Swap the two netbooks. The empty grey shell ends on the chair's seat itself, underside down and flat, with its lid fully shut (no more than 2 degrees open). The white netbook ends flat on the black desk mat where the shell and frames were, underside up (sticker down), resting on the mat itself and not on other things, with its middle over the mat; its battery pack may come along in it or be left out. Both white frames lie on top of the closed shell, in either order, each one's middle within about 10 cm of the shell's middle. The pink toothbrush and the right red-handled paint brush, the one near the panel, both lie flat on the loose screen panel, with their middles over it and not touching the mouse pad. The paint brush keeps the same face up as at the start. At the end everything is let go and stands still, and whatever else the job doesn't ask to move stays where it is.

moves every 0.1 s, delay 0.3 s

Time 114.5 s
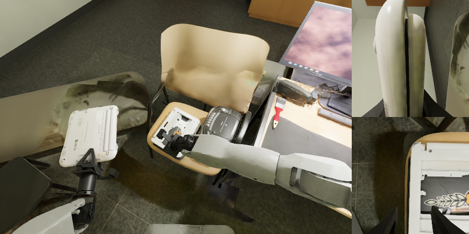C557 R486707345451581533550495586040e602625276 L417663319490505599502600496029e368596196 E500558

R542458499501499503500 L501504499e508509486
R543457502501502503500 L499503500e510511484
R545458504501505504500 L509497503
R546463500500507504500 L522494506
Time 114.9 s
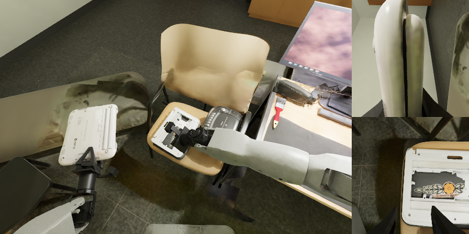C557 R498690343447578533548496588040e618619273 L417661320490502600500600498030e370599193 E500558

R551470497499510503500 L541486516501502500490
R553474494498512503500 L553476524503504500490e520533507
R554477492497514504500 L559468528505504501490e524538510
R555478492497514504500 L558466529505503500490
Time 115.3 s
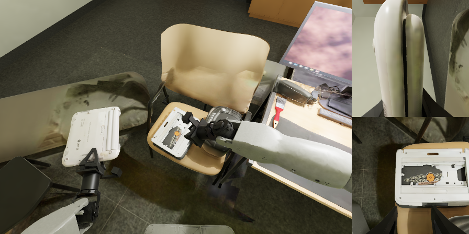C557 R515672346445574539556498583040e634612266 L424662320489505599500600495030e374604192 E500558

R554480493497514503500 L556472527504502500490
R554479498498514503500 L556479527
R551480505499514502500 L557482527502501501490e539544518
R551482510499514501500 L560481528503502500490e546546517
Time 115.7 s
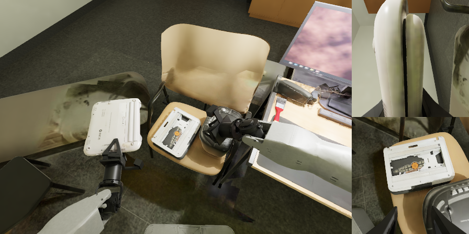C557 R535662343449573546571505570040e648605255 L447654329495502600499600498030e382616197 E500558

R548484517499514499500 L565481527505503500490e551547519
R546485523500513499500 L567484527504503500490
R543488531500513498500e505496496 L564488527503502500490
R543490535500513497500e501500501 L559489527502501500490e557537521
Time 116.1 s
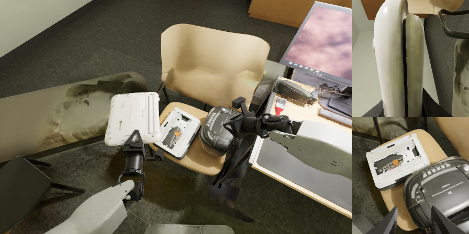C557 R555653348458573555584507554040e656597247 L467651336497502600496600498030e394628205 E500558

R544493539500514496500 L557487528503501500490e563536515
R539494537500512497500 L561485526504501500490e568534515
R534493534500511497500 L565487524503502499490e566530517
R530488534501510497500 L565489522502503499490e564525517
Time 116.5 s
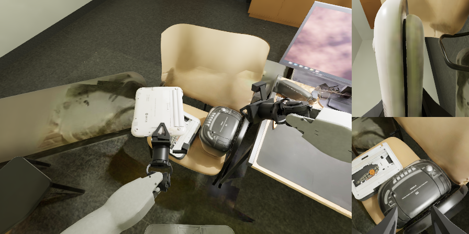C557 R572647361471573562592504539040e658594246 L488651344501502600495600499030e411640214 E500558

R520491524501507499500 L549489515e554519508
R512495515501504499500 L532489510
R505500506 L512490505
R500501502 L502492504e515505496
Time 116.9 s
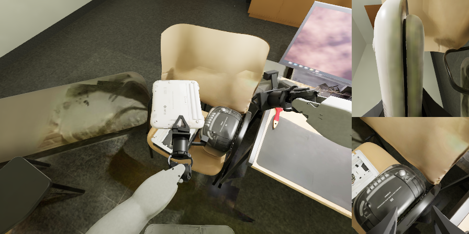C557 R585644373482574565597501526040e657594249 L509651351505500600495600500030e427648218 E500558

L501492503e513504495
L505491500
L509493498
L509493498
